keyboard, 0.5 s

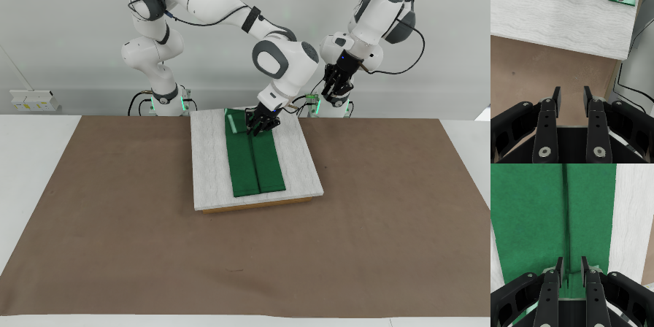R 37 746 684, -43 90 -4, -90 -43 -9, 26. L 309 674 800, -32 94 -12, -33 1 94, 31. Camera 880, 1 81 59, 100 -2 0

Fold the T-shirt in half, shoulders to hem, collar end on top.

R> d3 r23 w2 l4 x1 L> r1 x1
